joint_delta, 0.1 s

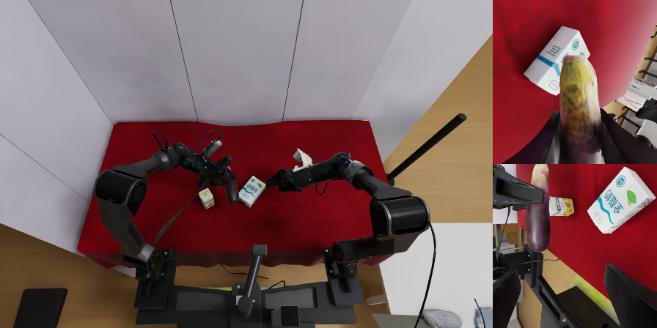R joints 5 81 -38 65 61 -41, 216 -103 201, 2 81 -58, 16 -58 -80, 77. L joints -19 101 -54 -60 51 8, 269 55 146, -4 -71 -71, 26 -69 68, 31. Camera -186 2 1013, 51 -1 -86, -2 -100 0

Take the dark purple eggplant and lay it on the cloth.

R474474496478529521501 L546476475624540415469
